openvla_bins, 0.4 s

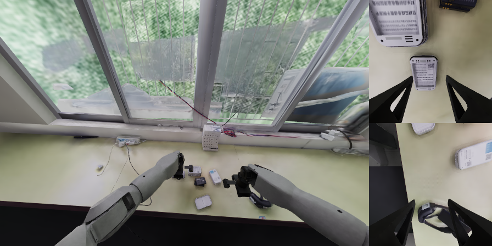R 325 409 718, 0 77 64, 0 -64 77, 71. L -41 389 892, 1 78 62, -6 62 -78, 72. Base. Camera 905, 0 -77 -64

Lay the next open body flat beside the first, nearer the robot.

128 128 128 128 128 128 204 147 94 123 132 123 123 225 128 128 128
